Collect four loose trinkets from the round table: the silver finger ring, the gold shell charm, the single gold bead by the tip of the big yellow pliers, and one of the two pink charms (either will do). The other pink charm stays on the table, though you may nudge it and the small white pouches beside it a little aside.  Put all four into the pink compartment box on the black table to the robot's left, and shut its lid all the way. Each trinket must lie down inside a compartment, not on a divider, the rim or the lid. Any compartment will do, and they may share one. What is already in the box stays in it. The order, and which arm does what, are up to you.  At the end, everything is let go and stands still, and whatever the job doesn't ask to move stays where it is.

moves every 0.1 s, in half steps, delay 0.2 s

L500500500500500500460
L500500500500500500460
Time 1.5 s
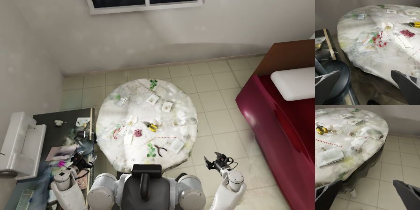C558 R592797334470559575593500537083e562775227 L389799336530558576593499464083e420774228

L500500500500500500460
L500500500500500500466
L500500500500500500478
L500500500500500500491
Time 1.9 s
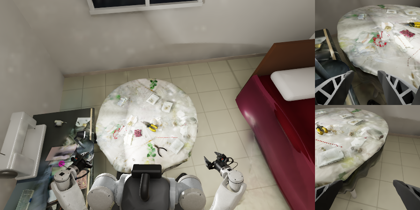C558 R592797334470559575593500537083e562775227 L389799336530558576593499464033e420774228

hold
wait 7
L503502505e500502502
L510510519503500496500e500508508
L523520537506500493500e502516519
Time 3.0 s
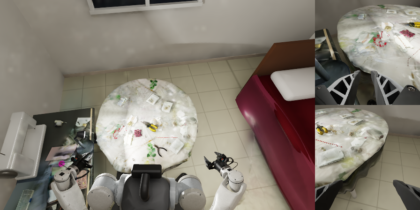C558 R592797334470559575593500537083e562775227 L389799336530558576593499464018e420774228

L538528555506500489500e503522527
L555534571507502487500e503526535
L570540584507502487500e505530544
L585540595507504487500e506532552
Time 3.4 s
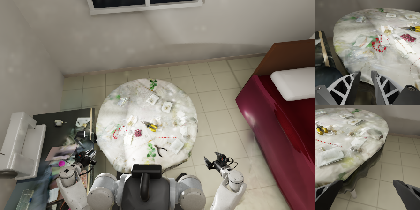C558 R592797334470559575593500537083e562775227 L395804345533554578593495464018e420778232

L601538603507506485500e506534558
L617536606507508487500e507532563
L632530603506510489500e509530565
L643524599506512493500e511526568
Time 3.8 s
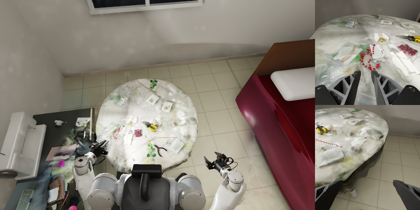C558 R592797334470559575593500537083e562775227 L413812365540546579591489461018e422784243

L651516590505512497500e510522569
L653510579506514499500e511518568
L652506566506514501500e511514566
L644502554505514503500e509510563
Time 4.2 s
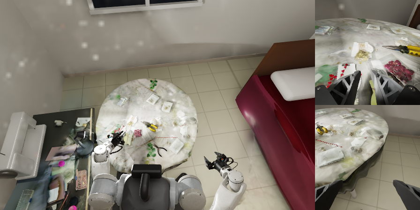C558 R592797334470559575593500537083e562775227 L442816385548541578587487453018e423789256

L634498542507514506500e508506559
L616498532506512509500e508504553
L599500523504510509500e507502546
L578498516505508507500e506500538
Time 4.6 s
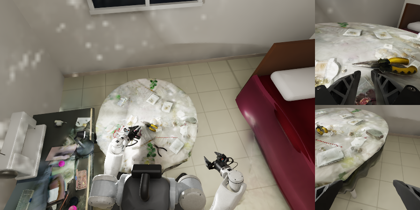C558 R592797334470559575593500537083e562775227 L471816395553540575583492445018e425791269

L558500508505506505500e505500526
L534498505503504505500e503500515
L514500501e500500508
hold
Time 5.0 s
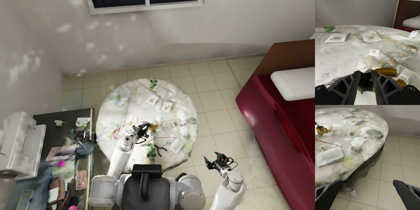C558 R592797334470559575593500537083e562775227 L485816398555540573580498441018e426791275

hold
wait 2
L513502505498500498500e504500509
L552504513492500490500e518500530
L608504520485502483500e541500558
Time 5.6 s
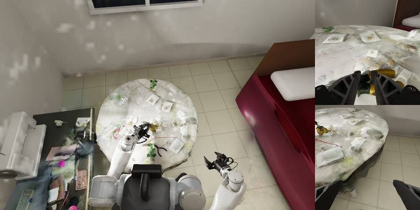C558 R592797334470559575593500537083e562775227 L487816398555540573580499440018e427791278

L661504523479506481500e561492582
L693504515476510487500e573480601
L706504502474514497500e581464611
L699508486475518511500e585448613
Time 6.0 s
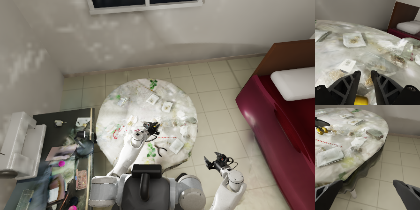C558 R592797334470559575593500537083e562775227 L511817402561542567578482440018e436789290

L670510480483516525500e586432608
L628512482491514535500e581424592
L582512490496510540500e572422574
L542506507502504539500e562426558
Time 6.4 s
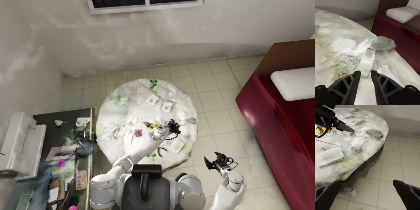C558 R592797334470559575593500537083e562775227 L550818399563557552573480435018e452779311

L516500513505500534500e547440538
L501500513506500522500e529462520
L501500506502500509500e512484509
hold
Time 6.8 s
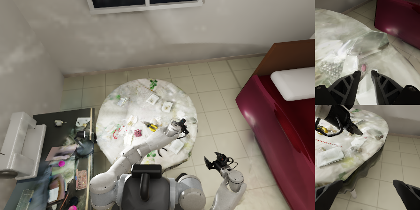C558 R592797334470559575593500537083e562775227 L558818399549571551574498433018e463766322

hold
hold
hold
L507508506
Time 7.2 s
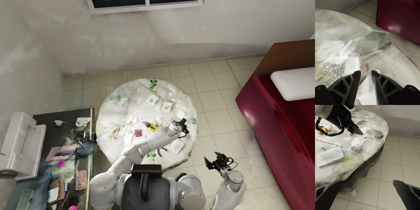C558 R592797334470559575593500537083e562775227 L558819400547572552574500433018e465764323

L510516512
L507518514
L505520513
L507520514
L505518513
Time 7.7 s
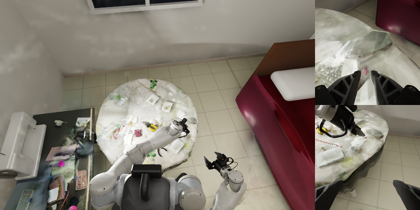C558 R592797334470559575593500537083e562775227 L560821402547572552574500433018e468762323

L501516513
L502516509
L503514505
L501510504
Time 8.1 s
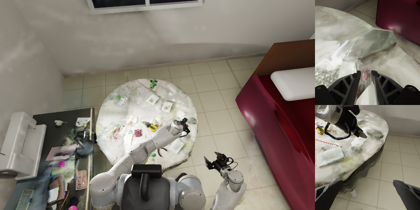C558 R592797334470559575593500537083e562775227 L561824404547572552574500433018e473758322

L499504504
hold
L500500500500500500489
L500500500500500500489
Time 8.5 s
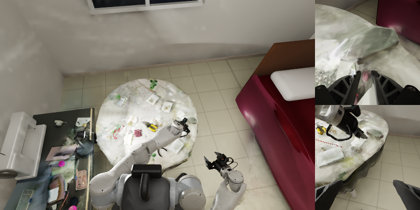C558 R592797334470559575593500537083e562775227 L562826405547572552574500433018e476757322

L500500500500500500495
hold
hold
hold
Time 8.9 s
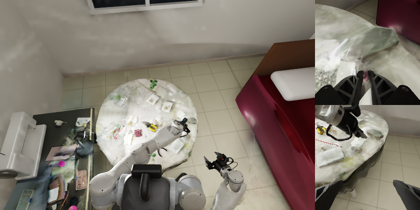C558 R592797334470559575593500537083e562775227 L562826405547572552574500433008e475757322

L497490495
L494480491
L494474491
L496472489e465508513
L494472489e467506514
L493474493
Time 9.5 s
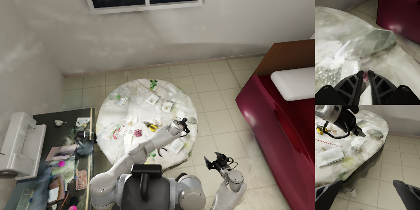C558 R592797334470559575593500537083e562775227 L560822403546572551574500433008e471760323

L501484494
L500496498
L496502501
L496502501
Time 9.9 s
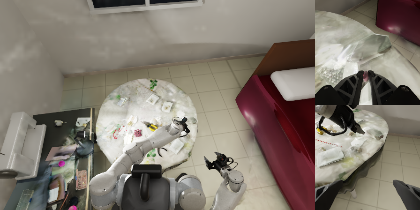C558 R592797334470559575593500537083e562775227 L560818402547572552574500433008e466761325

hold
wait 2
L495500503e496502501
L486498509504502501500e485502505
L469498520505506503500e469504510
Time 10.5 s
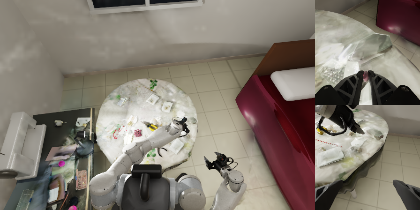C558 R592797334470559575593500537083e562775227 L559819402547572552574500433008e465761325

L452496527507508504500e454504515
L436492534509510504500e439504518
L424492533511512508500e427502518
L412492531512514511500e417498518
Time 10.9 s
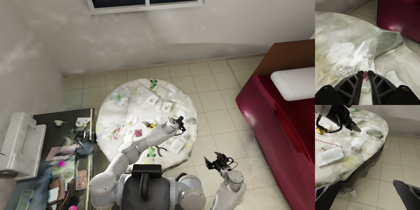C558 R592797334470559575593500537083e562775227 L551818406547571552571504430008e458762327

L399490524512518513500e403496515
L382494517511518515500e392490508
L376492505509520516500e385484501
L367496489506522520500e381478492
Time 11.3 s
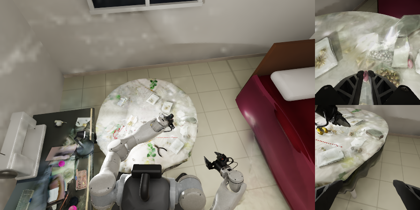C558 R592797334470559575593500537083e562775227 L530818413547571553563515424008e440761330

L360496475504520521500e379470483
L353498459499520522500e377464471
L352498443497520524500e381460461
L351498430495518525500e386454450
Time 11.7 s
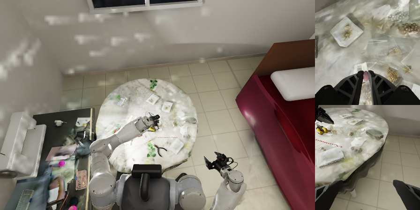C558 R592797334470559575593500537083e562775227 L501818410543576549549526417008e415756327

L355498413491516525500e394450439
L359496403489514524500e402446431
L369496393487512524500e413446425
L380492387485510521500e427446420
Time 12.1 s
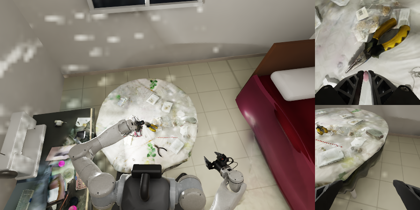C558 R592797334470559575593500537083e562775227 L468818395534585540534529411008e392747316

L391490384484508519500e438448416
L403488384484506519500e448450416
L419486387485504515500e459454420
L434486394485502513500e469458422
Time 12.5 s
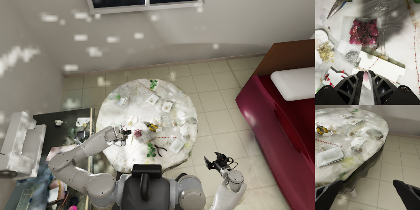C558 R592797334470559575593500537083e562775227 L442816372521593528525523406008e377736299

L446486405487502512500e477464432
L460486418488502508500e486470440
L469488434491500506500e490476451
L479492453493500505500e495484466
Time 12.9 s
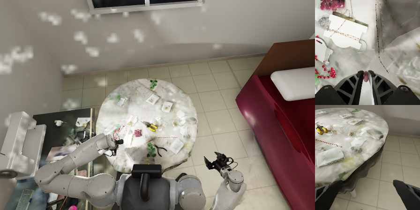C558 R592797334470559575593500537083e562775227 L428814352512597519522515404008e371728284

L490496469e498490481
L497498487e499496494
hold
hold
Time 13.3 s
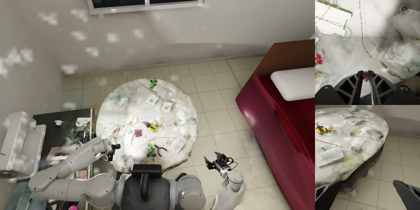C558 R592797334470559575593500537083e562775227 L424812343510598514522512403008e369724277

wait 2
L482502500499500504500e499496494
L433504498500500508500e497486467
L370504487501498515500e498476428
L323508459496496520500e505480397
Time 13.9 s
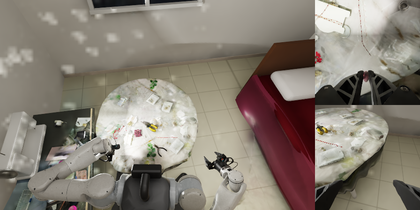C558 R592797334470559575593500537083e562775227 L421812343508599514521512403008e370724274

L312516422490494520500e514496382
L328526391482494517500e525512381
L367536372480494510500e532528392
L412538384481496502500e534534415
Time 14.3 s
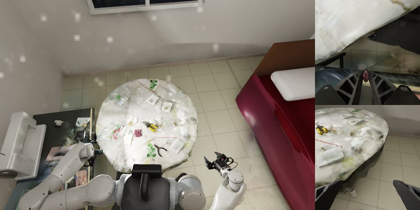C558 R592797334470559575593500537083e562775227 L387815331495599510520510403008e371721255

L457528422486498499500e523526450
L483512472e510512484
L496502497
hold
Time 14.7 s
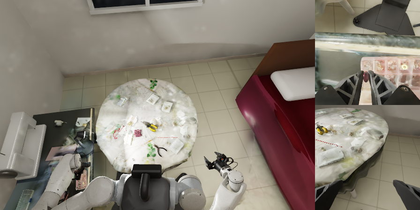C558 R592797334470559575593500537083e562775227 L371821312492600498522500402008e376726240

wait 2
L506506499
L510512500
L514514501
L510510502
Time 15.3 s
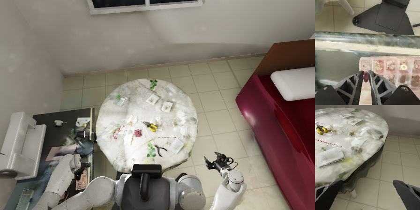C558 R592797334470559575593500537083e562775227 L371822311492600497522499403008e377726240

L506510501
L502512502
L500508502
L500504502
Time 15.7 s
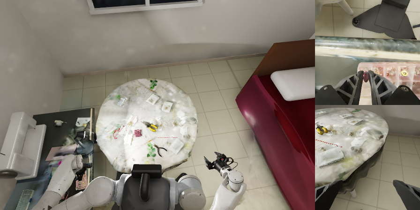C558 R592797334470559575593500537083e562775227 L373824311492600498522499402008e376726241

hold
hold
hold
L500502502502500500507
L500502502500500500507
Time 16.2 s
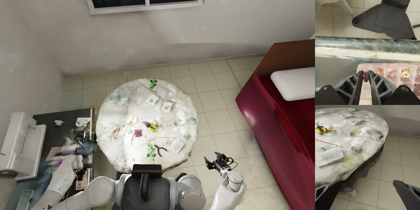C558 R592797334470559575593500537083e562775227 L373825311492600497522499402008e376726241

L500500500500500500505
hold
hold
hold
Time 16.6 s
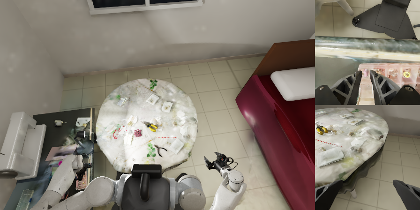C558 R592797334470559575593500537083e562775227 L373825311492600498522500402014e376726241

L500492500
L500486500
L502478500500500500510
L504474501500500500510
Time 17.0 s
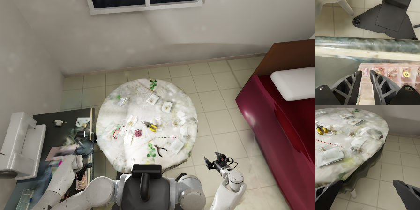C558 R592797334470559575593500537083e562775227 L373824312492600498522500402014e376726241

L506476501500500500506
L504488499
hold
hold
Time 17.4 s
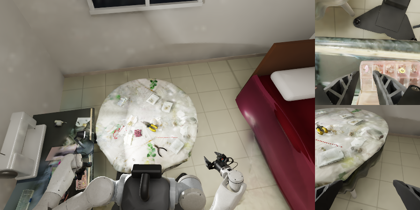C558 R592797334470559575593500537083e562775227 L373820312492600498522500402023e377726239

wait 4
L530494512499510494500e496500509
L588478530500528482500e489502522
L603472538501534478500e488504526
L555484522502520488500e493502515
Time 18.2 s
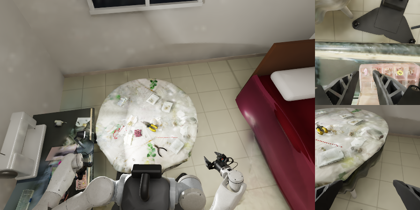C558 R592797334470559575593500537083e562775227 L378819313496600498517498401023e376726240

L513496507
hold
hold
hold
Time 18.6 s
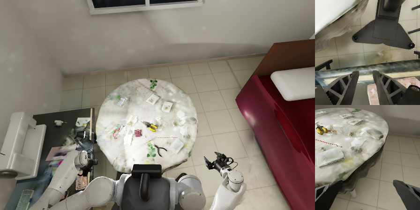C558 R592797334470559575593500537083e562775227 L388816316503600498505498400023e375726243

hold
L504500503e499500504
L510500512500506498500e495500513
L523502527503512496500e488500526
L535504540505518495500e486500540
L548504547506522493500e483500552
L558502555506526491500e481500563
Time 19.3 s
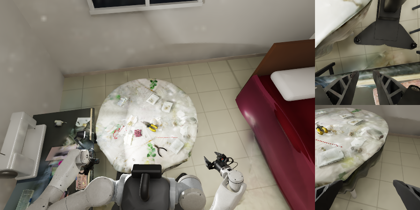C558 R592797334470559575593500537083e562775227 L392816320505600500499500400023e374726247

L569500559506532491500e482498576
L581500562506536489500e484494587
L591498562506538489500e488490596
L598496557504540489500e495486603
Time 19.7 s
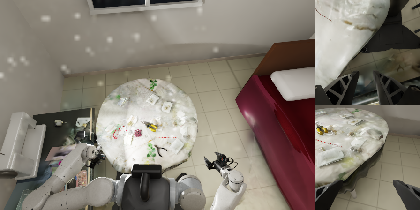C558 R592797334470559575593500537083e562775227 L403816330510599503482504402023e371726257

L606496549504544489500e504482609
L612496541504544489500e514478611
L614494532502544490500e525468615
L611490525502546492500e535464616
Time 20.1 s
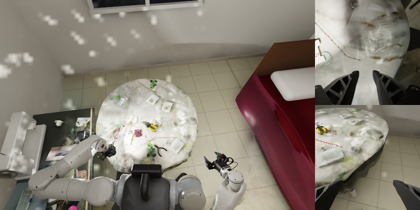C558 R592797334470559575593500537083e562775227 L427815343521598502451512413023e370723281

L612492513502546492500e548460612
L608494502499544494500e559456608
L600496490497544495500e573452603
L593498485496542497500e583450595
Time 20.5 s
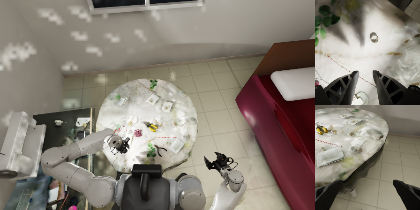C558 R592797334470559575593500537083e562775227 L451814347528596494427517434023e379715305

L582502478496540501500e593448585
L573504472495538503500e599448574
L561506470495536503500e604450560
L554508468497532505500e608452549
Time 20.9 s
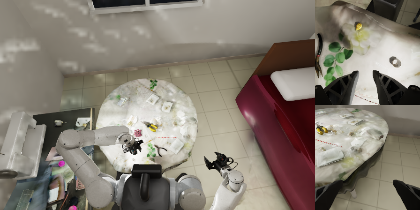C558 R592797334470559575593500537083e562775227 L471813342526595483411517458023e396705324

L543510470496530507500e611454537
L535510470496528509500e611460527
L526512475498524510500e607464516
L521514476498522510500e603468507
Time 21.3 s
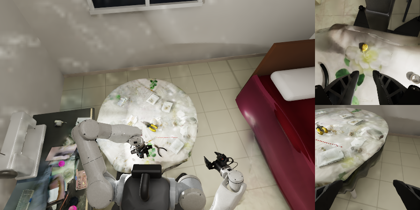C558 R592797334470559575593500537083e562775227 L482815335518595474403513480023e418696333

L515514479498518510500e596474499
L510512484498516510500e589478494
L505512487500514508500e580482490
L504510491500512508500e568486487
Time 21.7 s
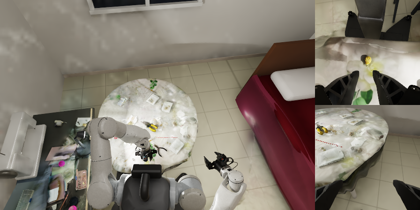C558 R592797334470559575593500537083e562775227 L487817329508595469400507494023e439690335

L502508492500510508500e558490487
L503508496501508506500e545494489
L498506498501504504500e533496490
Le518496493
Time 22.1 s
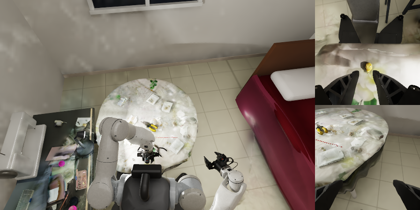C558 R592797334470559575593500537083e562775227 L488819326501595468400501502023e452688333

Le507496495
hold
hold
hold
